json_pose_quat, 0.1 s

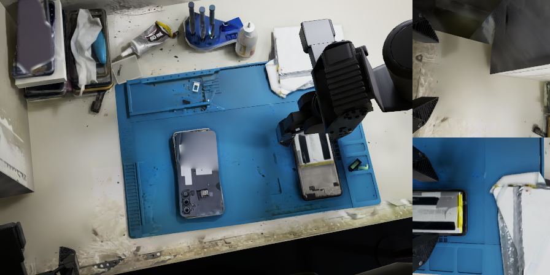R 365 -203 20, -1 1 -100, -4 -100 -1, 79. L 237 285 56, 48 17 -86, 12 -98 -13, 80. Camera 151 29 852, 28 -5 -96, -19 -98 0
{"right": {"position": [0.365, -0.203, 0.020], "rotation": [0.004, -1.000, 0.019, 0.006], "gripper": 0.079}, "left": {"position": [0.237, 0.285, 0.056], "rotation": [0.077, -0.963, -0.042, -0.254], "gripper": 0.080}}

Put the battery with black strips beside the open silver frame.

{"right": {"position": [0.362, -0.203, 0.014], "rotation": [0.003, -1.000, 0.019, 0.009], "gripper": 0.078}, "left": {"position": [0.237, 0.285, 0.057], "rotation": [0.078, -0.963, -0.043, -0.253], "gripper": 0.079}}
